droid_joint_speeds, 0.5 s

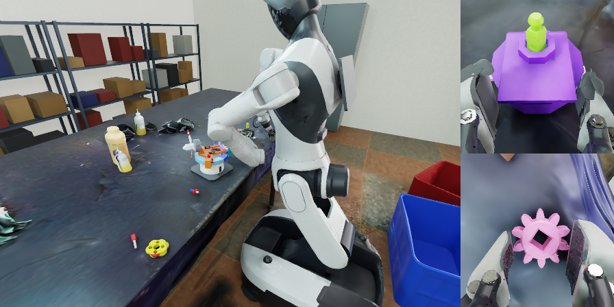R joints 23 -70 -92 -95 -153 4 -36, 240 -424 16, -36 -35 -87, -69 72 0, 46. L joints 27 -88 44 -80 -1 36 43, 298 -155 45, 54 -80 -26, -83 -56 0, 65. Camera -279 985 684, 46 -75 -47, -85 -53 0

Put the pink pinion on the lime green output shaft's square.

[0.11, -0.01, -0.03, -0.09, 0.00, 0.01, -0.01, 1.00, 0.00, 0.00, 0.00, 0.01, 0.00, -0.01, 0.00, 0.80]
